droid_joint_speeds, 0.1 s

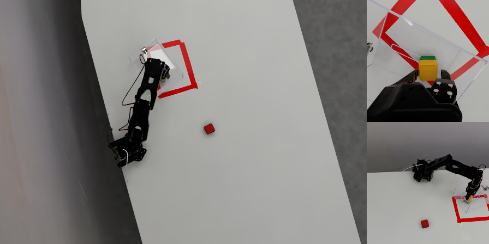R joints -51 43 -41 88 -98, 172 198 51, 0 1 -100, 64 -77 0, 35. Camera 137 -77 1324, 3 7 -100, 92 -40 0

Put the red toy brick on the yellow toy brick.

[-0.04, -0.01, 0.03, 0.01, 0.02, 0.64]
